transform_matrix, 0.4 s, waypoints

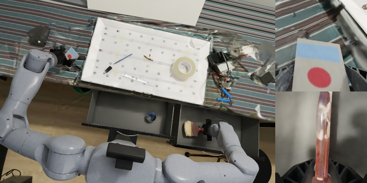R 207 -537 -186, -1 0 -100, -98 -18 1, 17. L 470 406 25, 52 -25 -81, -42 -91 1, 70. Camera 147 26 1015, 19 -5 -98, 18 -98 8
right matrix: 0.181 -0.983 -0.008 0.207 -0.983 -0.181 0.004 -0.537 -0.005 0.007 -1.000 -0.186; gripper: 0.017
left matrix: 0.739 -0.424 0.523 0.470 -0.341 -0.906 -0.252 0.406 0.581 0.008 -0.814 0.025; gripper: 0.070

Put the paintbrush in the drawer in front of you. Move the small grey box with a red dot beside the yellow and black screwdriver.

right matrix: 0.185 -0.983 -0.005 0.210 -0.983 -0.185 -0.005 -0.540 0.004 0.006 -1.000 -0.180; gripper: 0.000
left matrix: 0.739 -0.428 0.521 0.464 -0.351 -0.904 -0.245 0.410 0.576 -0.002 -0.818 0.043; gripper: 0.029
